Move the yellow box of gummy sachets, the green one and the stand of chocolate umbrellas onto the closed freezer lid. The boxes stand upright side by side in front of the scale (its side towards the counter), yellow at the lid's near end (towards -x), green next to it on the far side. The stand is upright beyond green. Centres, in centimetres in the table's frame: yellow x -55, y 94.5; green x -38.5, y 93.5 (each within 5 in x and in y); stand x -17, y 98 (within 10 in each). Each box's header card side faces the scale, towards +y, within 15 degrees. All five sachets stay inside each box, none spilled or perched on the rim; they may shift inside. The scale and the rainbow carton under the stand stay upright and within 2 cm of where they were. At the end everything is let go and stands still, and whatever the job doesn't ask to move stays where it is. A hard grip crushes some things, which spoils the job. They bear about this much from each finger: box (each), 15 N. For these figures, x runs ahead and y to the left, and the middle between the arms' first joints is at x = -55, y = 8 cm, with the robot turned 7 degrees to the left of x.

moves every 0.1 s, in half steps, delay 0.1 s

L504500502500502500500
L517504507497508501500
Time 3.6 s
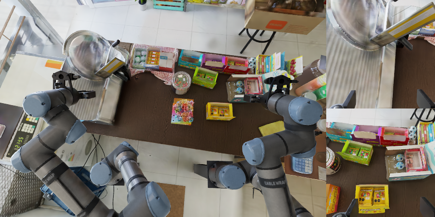C574 R602695319501588547600501495087 L404695326502588547600500497088

L537508515495518502500
L561514526492530502500
L588520535486544504500
L618528542484556505500
L647536544482568508500
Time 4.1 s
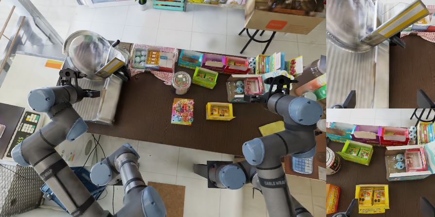C574 R602695319501588547600501495087 L412697329507590542599500483088

L676544544478578511500
L704550538479586514500
L730558527477594517500
L752566512478598520500
L699552504483576516500
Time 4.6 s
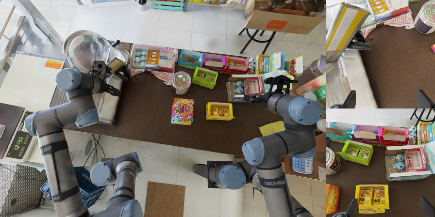C574 R602695319501588547600501495087 L441704335516595526583502444088

L711558487483580518500
L723562469485582519500
L746572447484590521500
L698558451489572517500
L706564433490574519500
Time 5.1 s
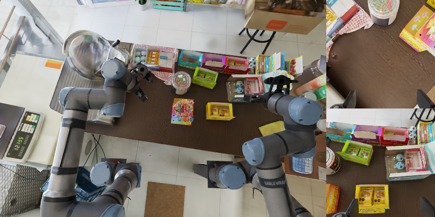C574 R602695319501588547600501495087 L474714331515598511551502414088

L705566417491574520500
L716572397493578521500
L714574383493580521500
L697572376493576521500
L670566380497566519500
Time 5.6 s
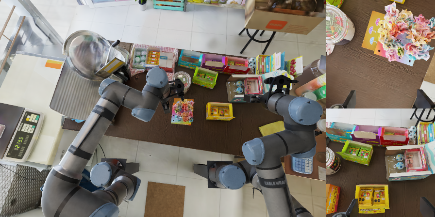C574 R602695319501588547600501495087 L505724318507600502514501401088

L637554396497554514500
L600540419499540511500
L564526448499526506500
L537514470500516504500
L519506485501508503500
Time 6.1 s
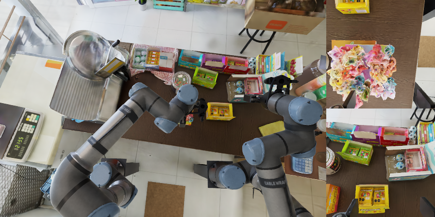C574 R602695319501588547600501495087 L522731305500600500491500400088

L510502494
L504500497
hold
hold
hold
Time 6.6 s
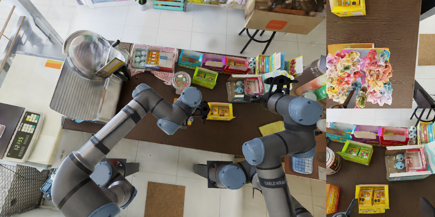C574 R602695319501588547600501495087 L523731304500600500489500401088

hold
L500506504500500500474
L498510508500500500474
L496516512500500500474
L493520512
L494530511500498500488
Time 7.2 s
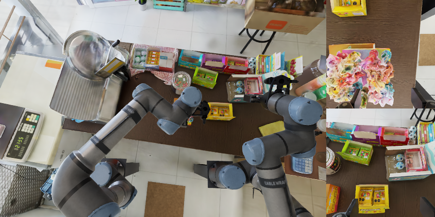C574 R602695319501588547600501495087 L523732305500600500489500401061

L494536506
L495544504
L496548503
L497550501
L497552501
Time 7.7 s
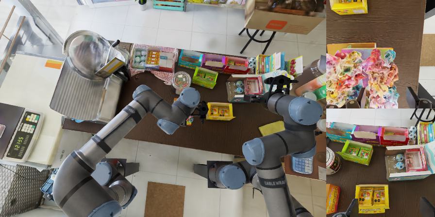C574 R602695319501588547600501495087 L522738306500600501489501401062

L498544499
L498536499
L498526499
L498520499
L498518499
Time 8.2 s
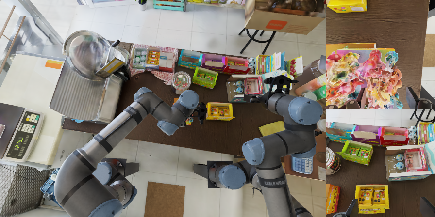C574 R602695319501588547600501495087 L522743306500600501489501401062

L498514499498500499460
L498510499498500499460
L498506499498500499460
L498504499
L498504499499500502460
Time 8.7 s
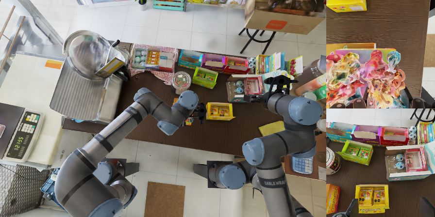C574 R602695319501588547600501495087 L522744306500600500489500401049

L498502499499500502460
L498502499499500502460
hold
hold
hold
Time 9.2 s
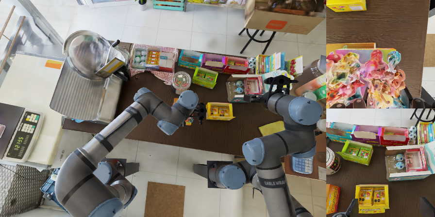C574 R602695319501588547600501495087 L522745306500600500489500401049

hold
L498488499
L499476497
L499464497
L499454497
L501446498
L502446496
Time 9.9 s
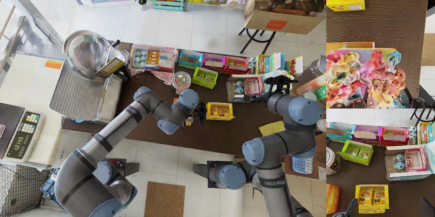C574 R602695319501588547600501495087 L522741305499600499489499401049

L502444496
L502448496
L501460498
L501470498
L502480501
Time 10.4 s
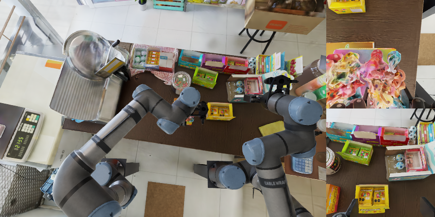C574 R602695319501588547600501495087 L522735305499600499489499401049

L502486501
L502490501
L502492501
L502494501
L500496500
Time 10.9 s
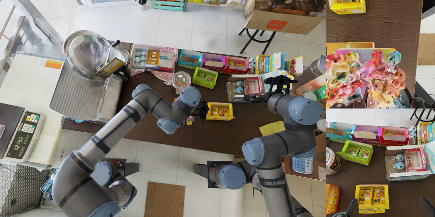C574 R602695319501588547600501495087 L522734305499600499489499401049

hold
hold
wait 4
L486494509
L452474531500494500490
L398442559499488502490
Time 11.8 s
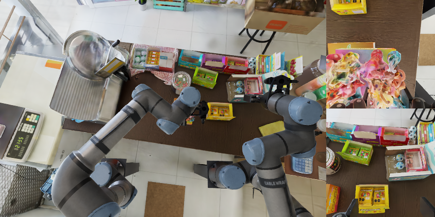C574 R602695319501588547600501495087 L521733305500600500490500401049

L333408584501478503490
L270374595500470504490
L303394576500476504490
L266378561500470504490
L239368536499468506490
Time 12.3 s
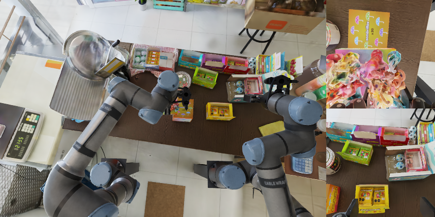C574 R602695319501588547600501495087 L495719317498600500501500400049

L286392520500474504490
L263382494499470506490
L258382464497468505490
L309406464498474504490
L310406440498472504490
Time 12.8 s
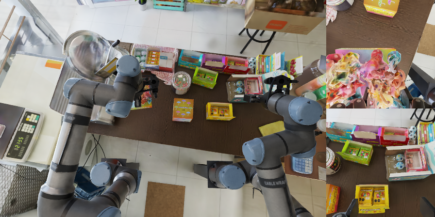C574 R602695319501588547600501495087 L459701318495600498517499402049

L329414425496472503490
L348422419496474503490
L382438428496478503490
L423458448499486502490
L456476468499492502490
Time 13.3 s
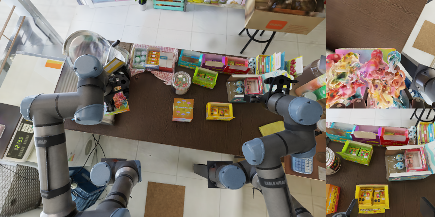C574 R602695319501588547600501495087 L436690308494600496530498405049

L477486483
L489492492
L496496495
L496498498
hold
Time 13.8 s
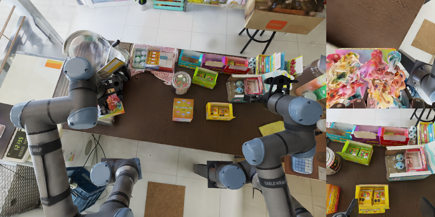C574 R602695319501588547600501495087 L434688306494600496531498405049

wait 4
L494498506500498500490
L472494519500492500490
L437486537503484499490
L393478556503474499490
L345470569504466500490
L299462576504458500490
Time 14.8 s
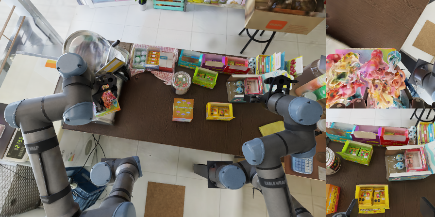C574 R602695319501588547600501495087 L425686311494600496538499408049

L255458569506450501490
L299466550504460500490
L275466532504456500490
L254466512506454501490
L225464490505450503490
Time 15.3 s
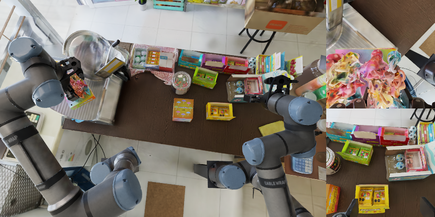C574 R602695319501588547600501495087 L392681319495600497558501419049

L278472484504460502490
L273472463504460502490
L280474444504462502490
L285476431504462502490
L308480427503466504490
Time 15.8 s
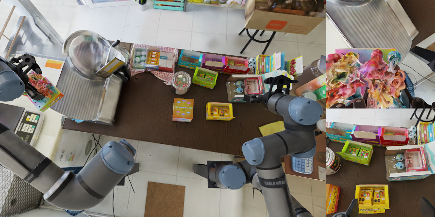C574 R602695319501588547600501495087 L357676315494600498575503434049

L350484436503472504490
L402490455502482501490
L443494472502490501490
L471498487
L487500495
